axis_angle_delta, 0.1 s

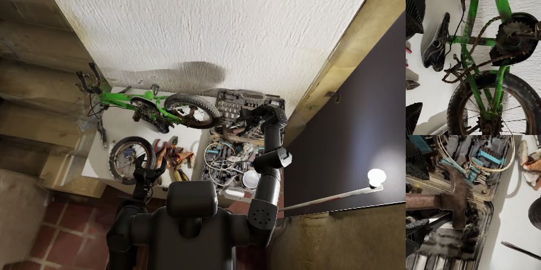R 564 -238 81, -5 53 -85, 99 12 1, 61. L 379 221 198, 96 -14 -26, -15 -99 1, 95. Camera 5 -49 1309, 39 1 -92, 1 -100 -1

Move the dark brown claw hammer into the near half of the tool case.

right position: 0.0 0.4 -1.0; rotation: -0.95 -0.09 -0.29 2.0; gripper: 6.0
